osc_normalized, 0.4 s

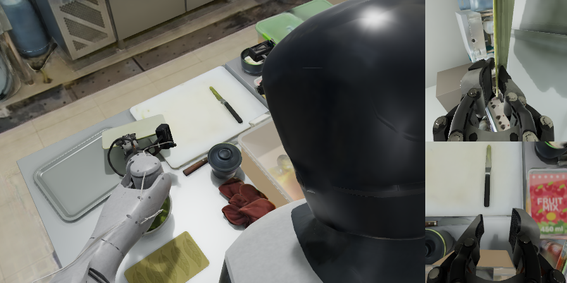R 595 -214 197, 69 15 -71, 21 -98 0, 35. L 622 214 102, 90 10 -42, -42 -5 -91, 3. Camera -78 218 969, 56 -23 -80, -37 -93 0

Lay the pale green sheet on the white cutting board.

[0.000, 0.000, 0.000, 0.000, 0.000, 0.000, 0.41, 0.353, -0.641, -0.026, 0.002, 0.002, -0.273, 1.00]
